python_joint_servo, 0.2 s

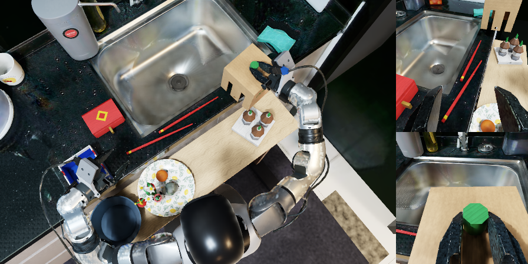R joints -40 -68 -3 23 55 40 39, 405 -274 190, 88 42 -23, 43 -90 -2, 24. L joints -22 71 32 -15 -53 64 -65, 272 183 184, 55 -80 -26, -82 -57 2, 54. Camera 4 45 1070, 29 -10 -95, -33 -95 0
right.servo_j([-0.695, -1.181, -0.054, 0.399, 0.962, 0.700, 0.677])
right.gripper.move(0.024)
left.servo_j([-0.381, 1.236, 0.553, -0.259, -0.920, 1.109, -1.137])
left.gripper.move(0.054)

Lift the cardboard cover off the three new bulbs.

right.servo_j([-0.851, -1.101, 0.049, 0.540, 0.873, 0.682, 0.620])
right.gripper.move(0.000)
